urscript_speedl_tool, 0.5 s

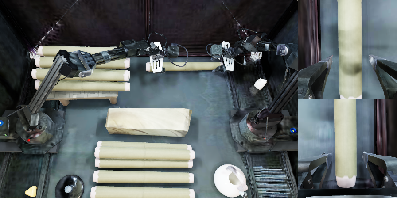R 352 927 660, -43 89 15, -2 -17 99, 58. L 90 914 645, 44 88 19, 5 18 -98, 64. Camera 959, 2 90 44, 100 -2 0

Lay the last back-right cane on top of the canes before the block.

speedl(in_tool([-0.001, -0.001, 0.000, 0.00, 0.00, 0.00]), a=5) # right
rq_move(28) # right
speedl(in_tool([0.001, 0.000, 0.000, 0.00, 0.00, 0.00]), a=5) # left
rq_move(3) # left
